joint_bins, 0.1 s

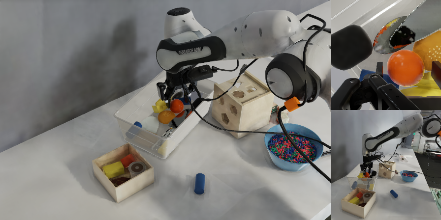R joints 5 36 -5 -86 4 121 13, 706 13 54, -1 0 -100, 22 97 0, 63. Camera -175 748 993, 60 -47 -65, -61 -79 0

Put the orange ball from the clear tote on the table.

128 129 128 128 128 129 128 183
